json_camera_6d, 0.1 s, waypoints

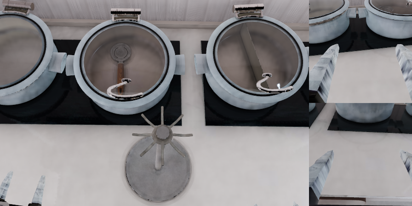R 322 286 750, 3 -86 50, 100 1 -4, 101. L -320 187 712, 12 -88 46, 99 13 -1, 76. Camera 945, 0 -37 -93
{"right": {"position": [0.322, 0.286, 0.750], "rotation": [-0.030, -0.502, -0.864, 0.999, 0.007, -0.039], "gripper": 0.101}, "left": {"position": [-0.320, 0.187, 0.712], "rotation": [0.052, -0.458, -0.887, 0.991, 0.131, -0.009], "gripper": 0.076}}

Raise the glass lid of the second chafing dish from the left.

{"right": {"position": [0.322, 0.286, 0.750], "rotation": [-0.030, -0.502, -0.864, 0.999, 0.007, -0.039], "gripper": 0.101}, "left": {"position": [-0.312, 0.172, 0.711], "rotation": [0.050, -0.467, -0.883, 0.991, 0.132, -0.013], "gripper": 0.075}}
